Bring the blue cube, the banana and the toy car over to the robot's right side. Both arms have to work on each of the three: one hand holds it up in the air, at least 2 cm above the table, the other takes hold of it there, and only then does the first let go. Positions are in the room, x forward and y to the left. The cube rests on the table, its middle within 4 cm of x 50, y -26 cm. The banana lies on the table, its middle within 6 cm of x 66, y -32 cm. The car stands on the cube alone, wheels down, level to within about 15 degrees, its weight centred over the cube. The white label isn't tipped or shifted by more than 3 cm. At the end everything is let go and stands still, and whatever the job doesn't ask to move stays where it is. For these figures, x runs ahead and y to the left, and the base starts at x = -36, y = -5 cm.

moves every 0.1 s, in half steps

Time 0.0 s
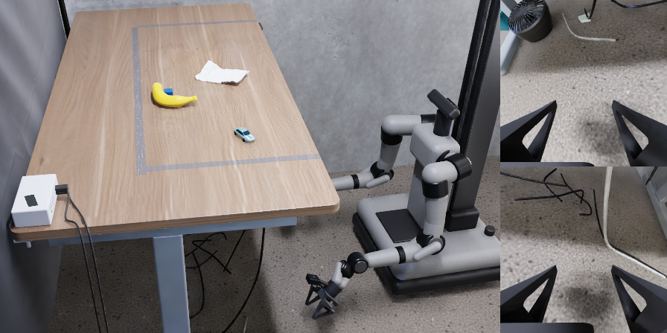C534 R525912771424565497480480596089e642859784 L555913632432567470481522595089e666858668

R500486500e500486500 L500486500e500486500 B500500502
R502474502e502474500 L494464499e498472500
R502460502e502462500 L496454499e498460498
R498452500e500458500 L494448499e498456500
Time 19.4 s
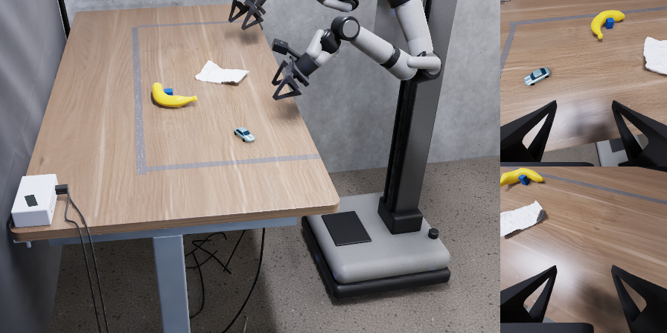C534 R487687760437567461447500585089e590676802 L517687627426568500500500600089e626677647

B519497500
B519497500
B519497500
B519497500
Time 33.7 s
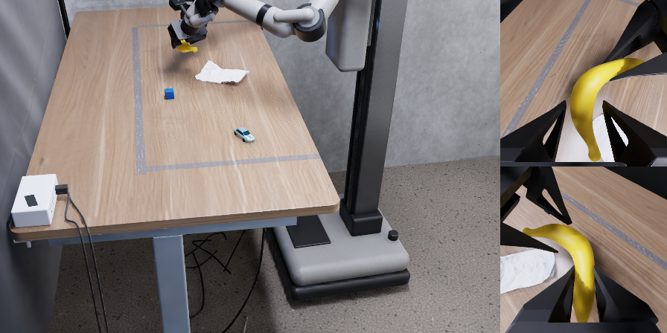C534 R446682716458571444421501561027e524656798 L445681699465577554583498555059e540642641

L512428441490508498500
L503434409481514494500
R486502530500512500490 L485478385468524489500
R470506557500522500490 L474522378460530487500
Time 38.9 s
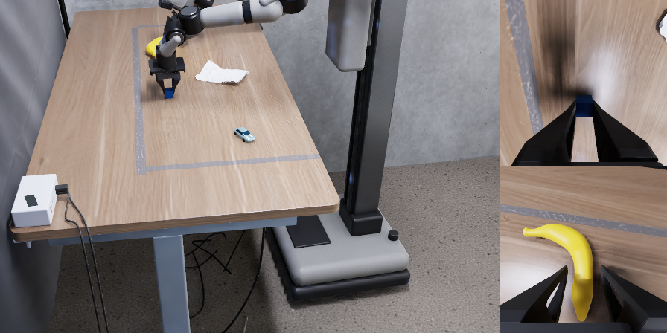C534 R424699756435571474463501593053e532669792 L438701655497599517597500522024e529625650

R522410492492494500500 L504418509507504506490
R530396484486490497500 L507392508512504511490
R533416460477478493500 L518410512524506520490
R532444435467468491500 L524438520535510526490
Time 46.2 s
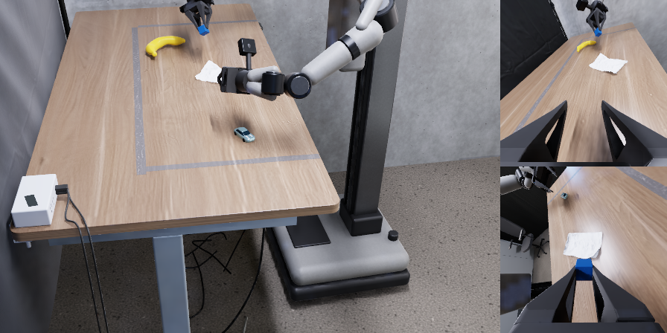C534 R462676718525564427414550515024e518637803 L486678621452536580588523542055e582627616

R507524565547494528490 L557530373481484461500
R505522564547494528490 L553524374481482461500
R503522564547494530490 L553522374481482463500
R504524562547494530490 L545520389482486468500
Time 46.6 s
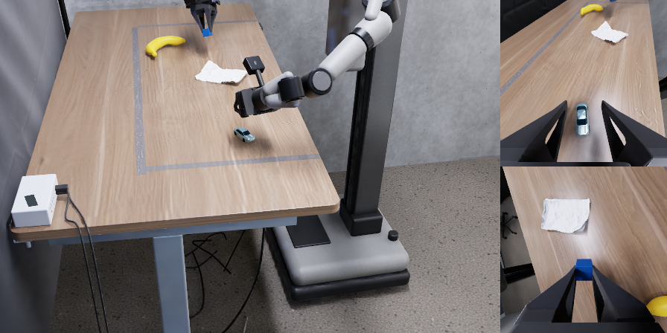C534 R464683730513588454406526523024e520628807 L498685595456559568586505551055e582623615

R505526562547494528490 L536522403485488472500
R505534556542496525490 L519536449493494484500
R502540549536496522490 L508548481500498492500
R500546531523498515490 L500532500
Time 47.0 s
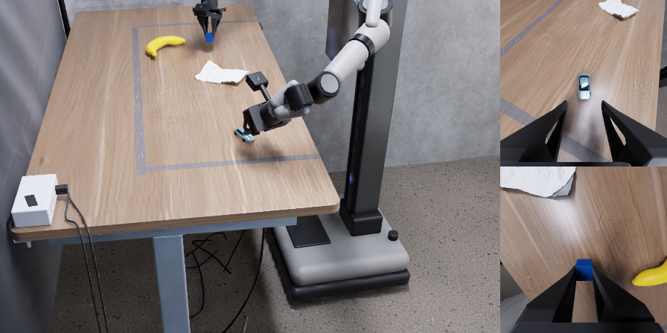C534 R465692740499598480403504524024e520625808 L502692584460567563583498555055e579628616

R499546516511498506490 L497508504
R497526505 L496492501
R502514502 L498490498
L498492500
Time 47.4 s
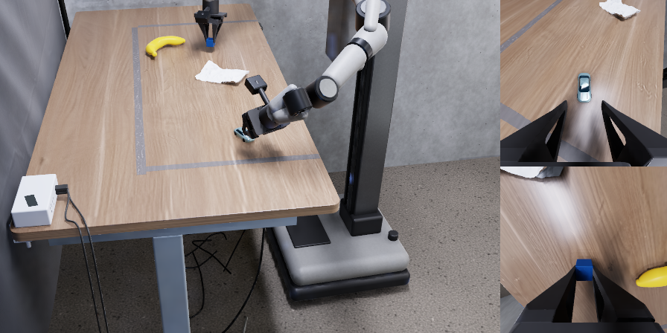C534 R465696742497599483403501524024e521626808 L502693585460566563583498555055e578630616

L498492500
L500494500
L500494498
hold
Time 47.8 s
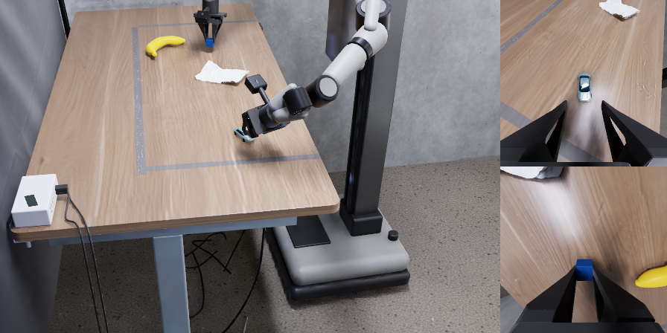C534 R465696742497599483403501524024e521626807 L502693585460566563583498555055e578630616

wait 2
R500504500 L494512511498500502500
R500512500 L487528522
R500516500 L486538526
R502516500 L495546523
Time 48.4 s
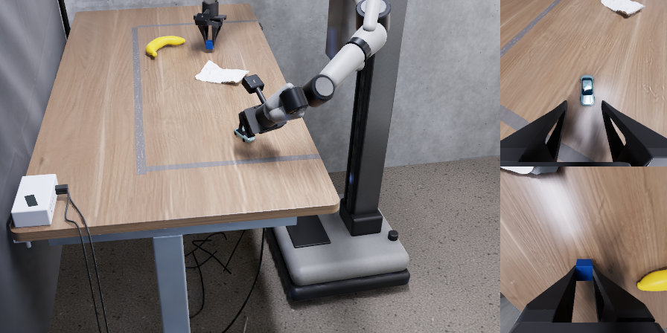C534 R465699742497599483403501524024e521628807 L499695586459568561584501555055e578630616

R500510500 L496542522
R500508500 L496538518
R500508500 L498530512
R500506500 L498524508
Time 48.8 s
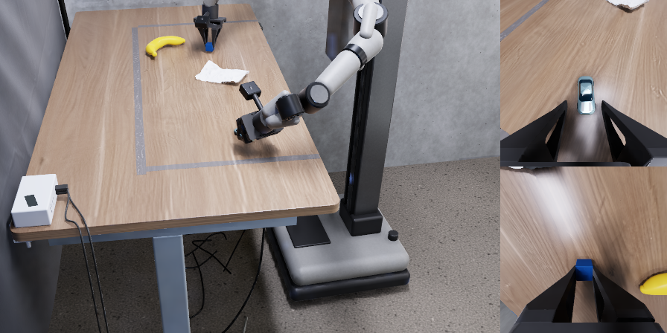C534 R464700742497599483403501524024e521629807 L498700590460567562584499554055e577633617

L501514504
L502508502
L502506500
L502506500
L504506501
L504506503
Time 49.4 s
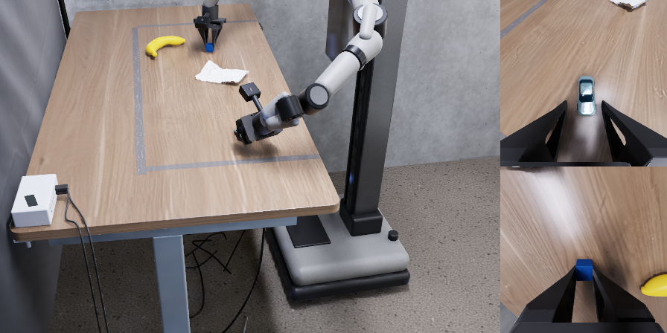C534 R464701742497599483403501524024e521629807 L498701590460567562584500554055e577634617

L502504500
L502504502
hold
hold
L504504503500498498500
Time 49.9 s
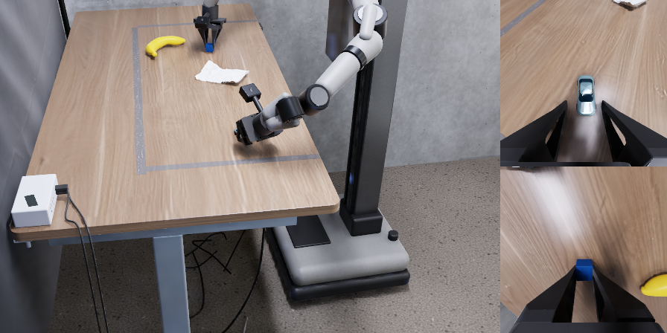C534 R464701742497599483403501524024e521629807 L498702590460567562584500555055e577634617

L503506505
L503506505
hold
L500496500
L500496500
hold
L498496500
hold
L498496500
hold
L500496500
L500496500
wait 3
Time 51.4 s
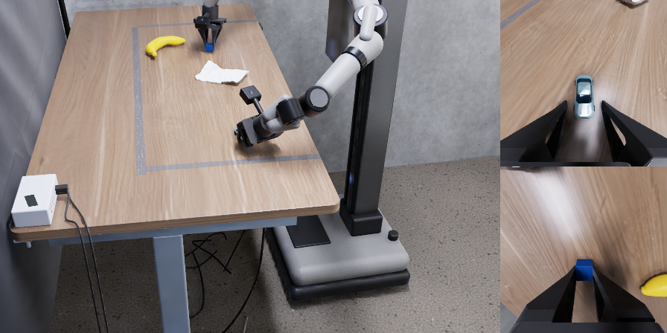C534 R464701742497599483403501524024e521629807 L498704591460567562583499555055e577635617

R502498500500500502528 L500498500500500500460
R502498500500500502528 L500498500500500500460
R502500500500500500525 L500498500500500500460
R498496500500500500506 L500498500500500500469
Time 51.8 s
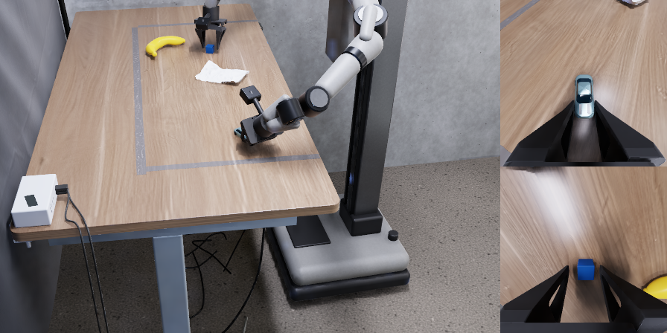C534 R465702742497598483403501523049e521629807 L498704591460567562583499555031e577635617

R500496500 L500498500500500500469
L500498500500500500469
hold
R500480500500500500506 L500474500
R500462500500500500506 L500450500
R500442500 L498414508
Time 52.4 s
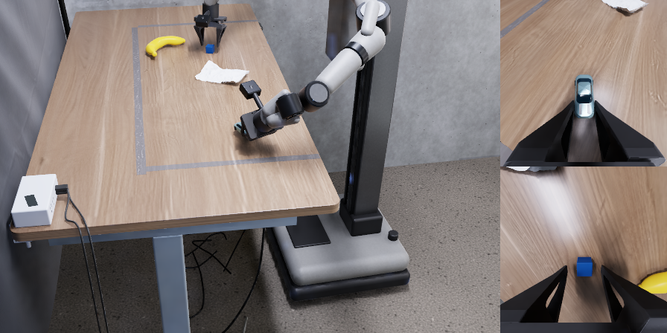C534 R465699742496599483403500523054e521628807 L498700592460567563584498555031e579632617

R502430498 L499396516498502500490
R510430482488494500500 L493420564498508502490
R517434467478488499500 L485450601496510501490
R527456459474482499500 L485478632498514500490
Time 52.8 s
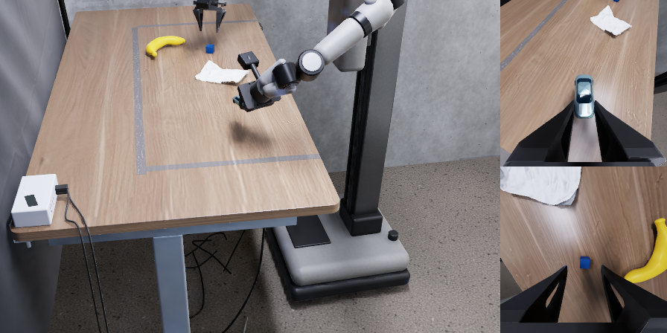C534 R465683736494596473402499517055e522622810 L497686607463567564586499551031e585613615

R535480458472482496500 L482484633500516500490
R538488457471482494500 L479484628498516502490
R531484458472482496500e517492518 L479482628498514502490
R527480459471482500500e515488515 L479482626498514502490
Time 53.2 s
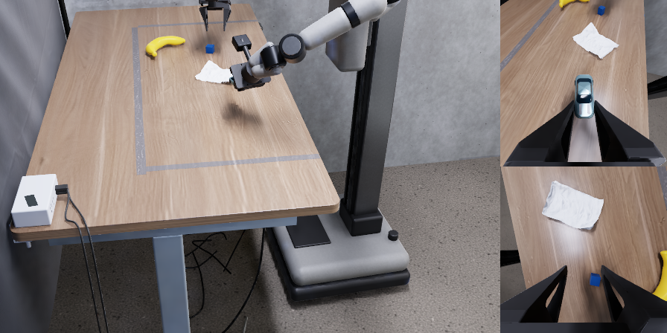C534 R472680727502588453400504503055e525623814 L493685635470567568591498542031e585609616

R525478458471484500500 L481484631500516502490
R523476458471484500500 L476484632499516504490
R528484455472484498500 L477486640502516502490
R527484459474484499500 L477486638500514502490
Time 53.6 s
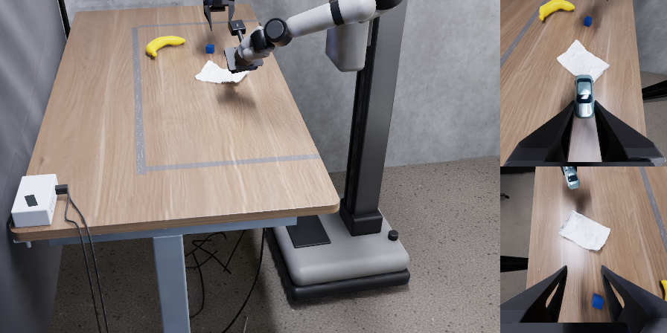C534 R475676719507579439400502491055e527624816 L490683657477567570594498534031e584612616

R524484462476486499500e505498503 L477484638501516504490
R523484468478488497500e504494503 L477482628501516504490
R516486475482490498500 L478484616502512502490
R506486483485494501500 L481484592501510504490
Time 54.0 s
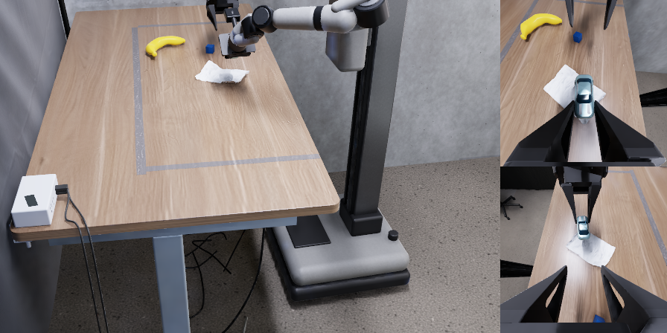C534 R480673711514568428402500481055e528625816 L486682684483567572597497525031e576625617

R508490483488494499500 L484484574501510504490
R508496491495496497500 L490488537
R503498496 L495490513
R502496498 L498492502
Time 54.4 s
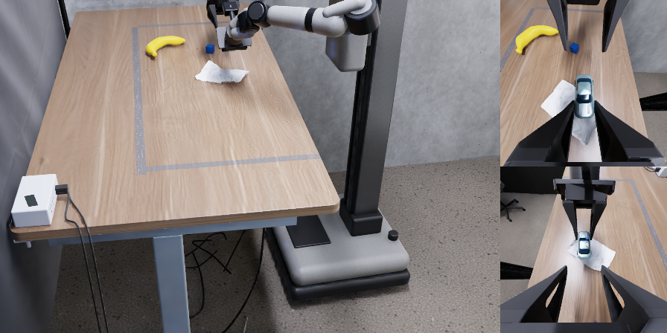C534 R481672710515565426402499479055e528626816 L484681692485566573598498521031e571629619

L498494500
L498494500
L498496500
hold
hold
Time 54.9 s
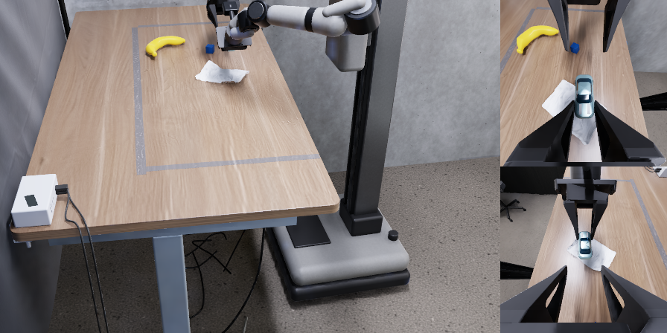C534 R481672710516565426402499479055e528626816 L484681692485567573598499521031e571629619

hold
R504510482
R504522464
R505528458
R502526464
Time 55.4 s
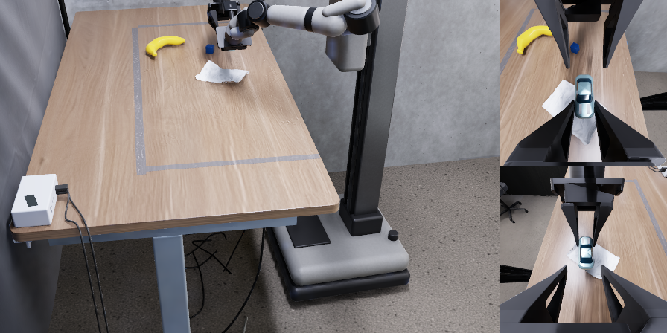C534 R482676704518564425403501478055e526631812 L484681692485567573598499521031e571629619

R500522471
R501520476
R500516482
R499514487e492498490
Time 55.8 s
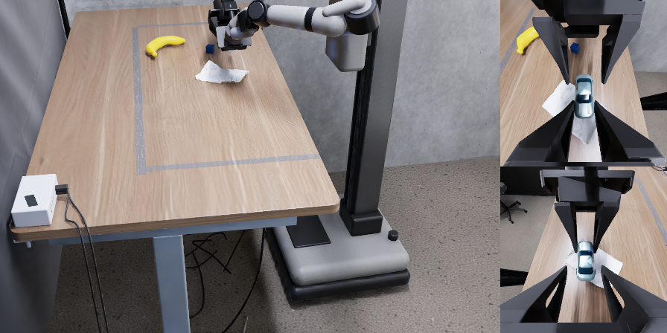C534 R483679699518564425403501478055e524635810 L484681692485567573598499521031e571629619

R497508495e495492495
R494502499
R490492498
R494494499
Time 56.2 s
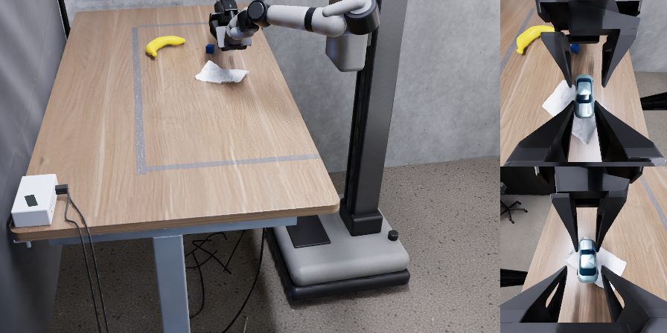C534 R484681699518565426402502478055e524635809 L484681692485567573598499521031e571629619

R494496501500500502460
R494496501500500502460
R496496501500502502460
R500496498500500500470 L500496500
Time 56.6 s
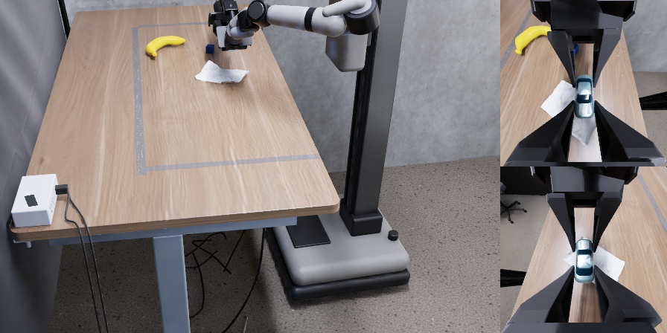C534 R483681699517565426402501478031e524635809 L484681692485567573598499521031e571629619

R498498500500500500470 L500496500
R500498500500500500470
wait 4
L498498500500498500526
L498498500500498500526
L500498498500500500524
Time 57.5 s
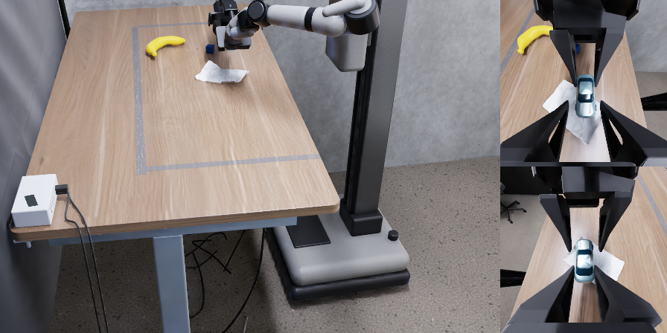C534 R483681699517565426402501479031e524635809 L484681692484567573598500522053e571629619

L502498500500502500506
hold
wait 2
L506482483
L510466463
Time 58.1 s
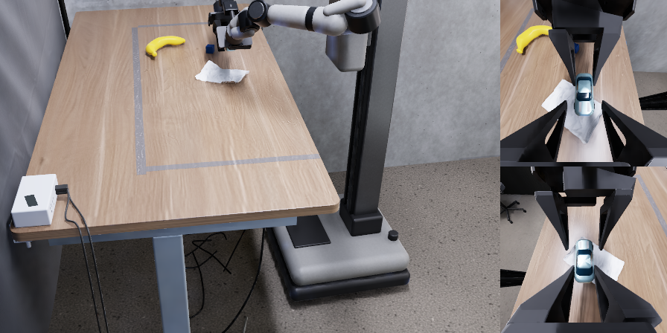C534 R483681699517565426402501479031e524634810 L485680690485567573598499521055e573626618

R483506525500508500490 L514454435
R467514550500516500490 L519450420
R446526585500528500490 L526462403
R439540604500534498490 L530472396
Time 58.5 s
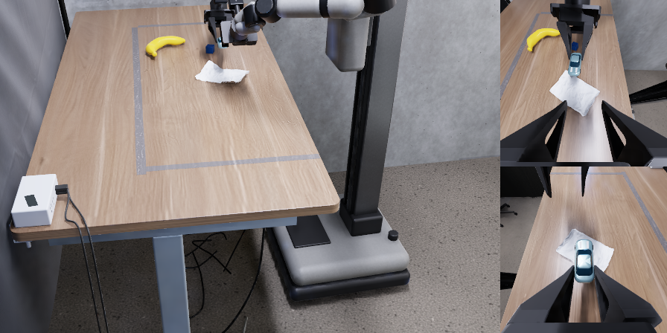C534 R477682707510564424401499487031e527633813 L488672678485566574598500520055e579615616

R437542607502534498490 L527482401
R443538598502532498490 L524488413
R456524573500524500490 L519490437
R468520557500518500490 L517490450
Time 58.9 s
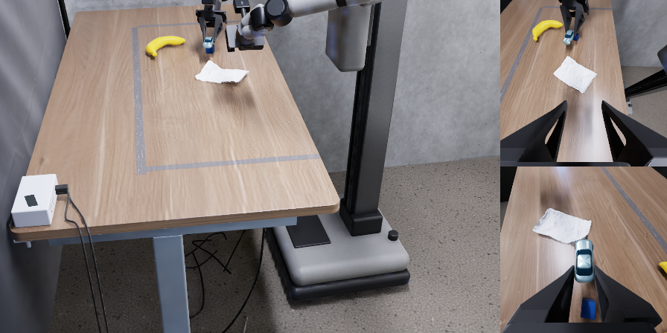C534 R464689726493565424400499509031e532629819 L493668660484567573598500521055e586603617

R484510529500510498490 L510494473
R493504513 L505498487
hold
hold
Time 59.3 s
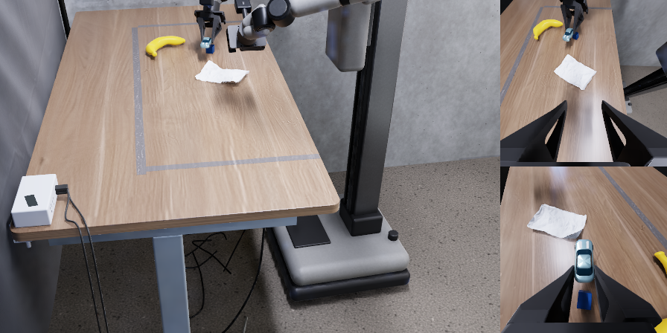C534 R463690729491565425401500512031e533628819 L494668658484567572598500521055e586601617

hold
hold
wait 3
R504502521
R505506542
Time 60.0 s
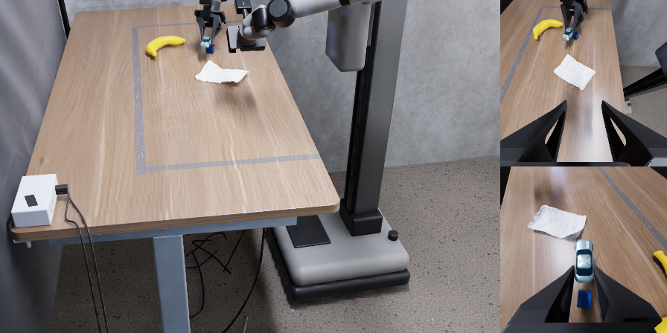C534 R463690730491564424401500513031e533628820 L494668658484567573598500521055e586602617

R507510553
R508510551500500498490
R509508545
R509508543
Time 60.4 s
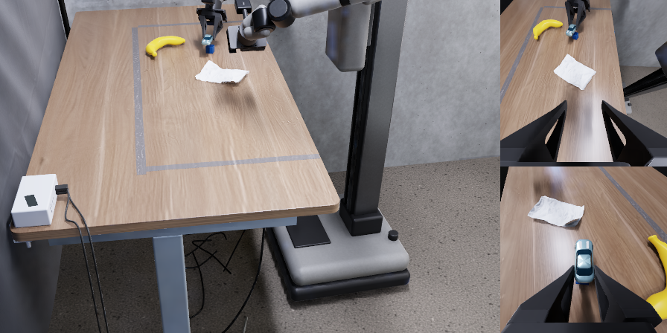C534 R464692740489564424401499514031e537623823 L494668658484567573598500521055e586602617

R509510537
R509512533500500498490
R508518520
R508522512
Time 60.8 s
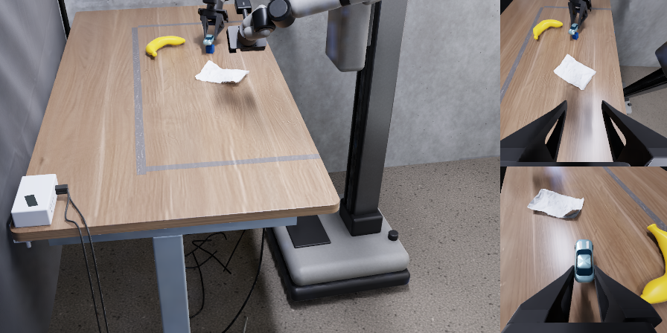C534 R464695745489564424401500515031e538621824 L494668658484567573598500521055e586602617

R505522505
R504518501
R504514499
R504512499
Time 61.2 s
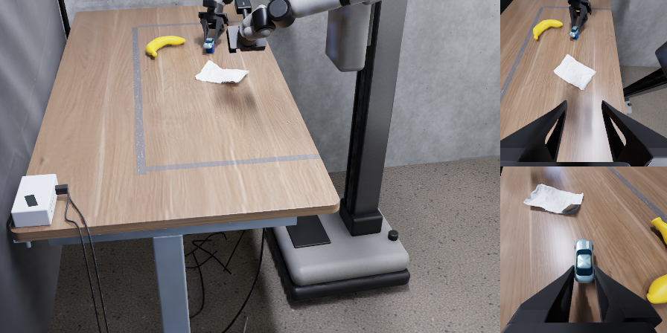C534 R464698746489564424401501515031e538623823 L494668658484567573598500521055e586602617

R505506497
R504502499
R504502499
R504502499
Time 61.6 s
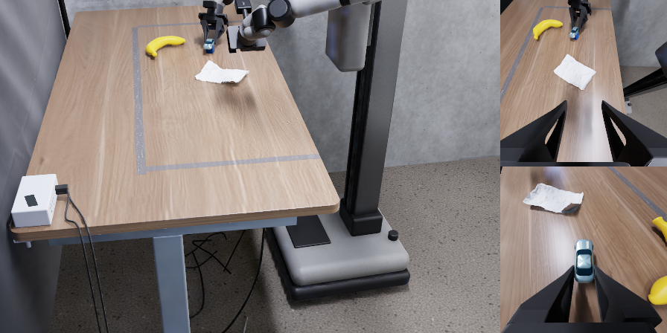C534 R464698746489564424401500515031e538624823 L494668658484567573598500521055e586602617

R504502499
hold
hold
R502500500500498500530
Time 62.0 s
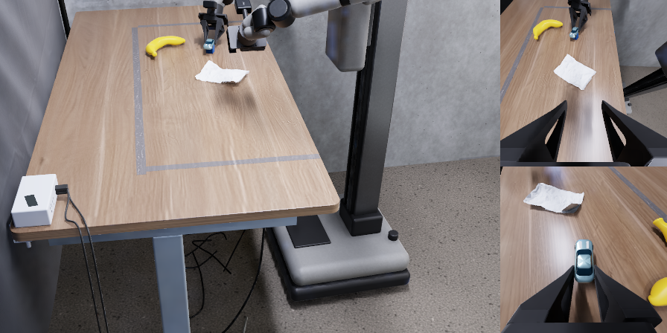C534 R464698746489564424401500514032e538624823 L494668658484567573598500521055e586602617

R502500502500500500530
R502500502500500500527
R500496500498500500508
R500496498
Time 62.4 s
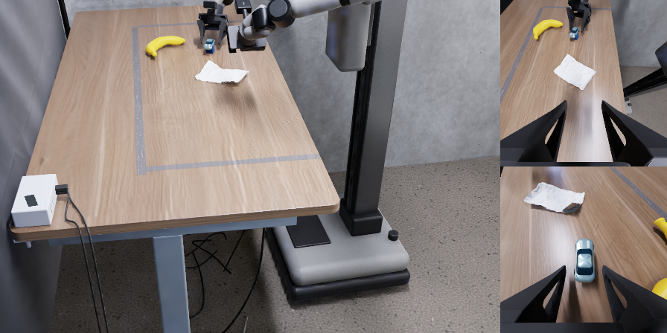C534 R465699746489564424401500514059e538624823 L494668658484567573598500521055e586602617

hold
hold
R502472511
R503450523
R505428536
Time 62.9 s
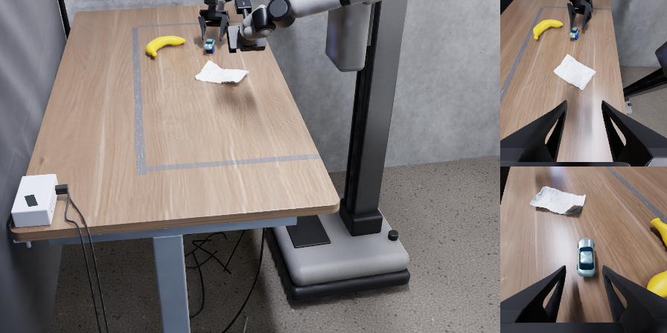C534 R466694749490564423401501514059e539618824 L494668658484567573598500521055e587602617

R501410541
R502420537
R502436531
R503466515
